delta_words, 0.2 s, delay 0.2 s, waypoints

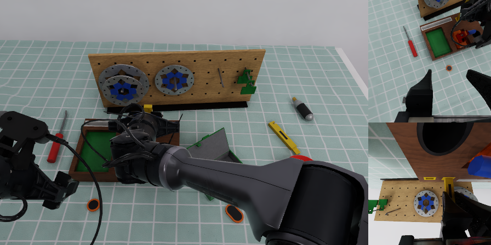R -68 467 387, 1 60 80, -100 1 1, 17. L -222 426 213, 17 88 45, 93 0 -36, 81. Camera 551, 2 78 63, 100 -3 0

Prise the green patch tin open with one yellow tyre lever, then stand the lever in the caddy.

R right 1 down 3 near 1 ccw 1 close 17 L right 0 cw 1 open 1
